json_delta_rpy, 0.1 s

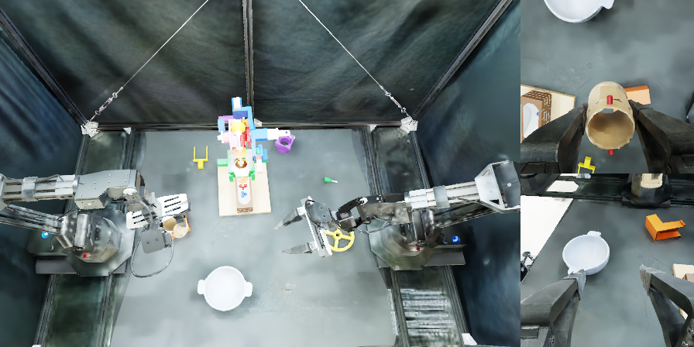R -45 -80 207, -23 91 -35, 97 23 -4, 53. L -8 199 205, -18 -21 -96, -26 95 -16, 39. Camera -251 -6 1043, 43 -2 -90, -2 -100 2

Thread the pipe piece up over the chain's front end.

{"right": {"position": {"x": 0.2, "y": 6.4, "z": 1.4}, "rotation": {"roll": 2.2, "pitch": 0.7, "yaw": 0.4}, "grip": 0.93}, "left": {"position": {"x": -9.2, "y": -10.9, "z": 4.4}, "rotation": {"roll": -1.0, "pitch": 0.2, "yaw": 0.1}, "grip": 0.45}}
